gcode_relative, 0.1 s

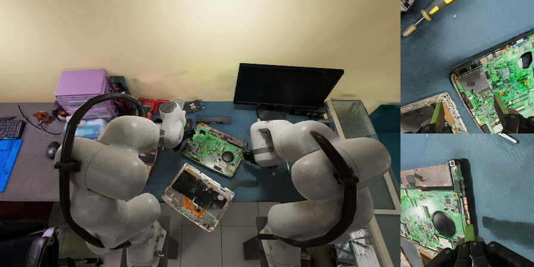R 355 -168 49, 23 45 -87, -41 -76 -50, 0. L 410 135 95, -1 -12 -99, 71 -70 8, 78. Camera -118 33 1178, 48 2 -88, 1 -100 -2

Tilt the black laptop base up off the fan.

T2 G91 G1 X19.8 Y8.0 Z-11.0 A-1.4 B2.3 C3.2 S77.7
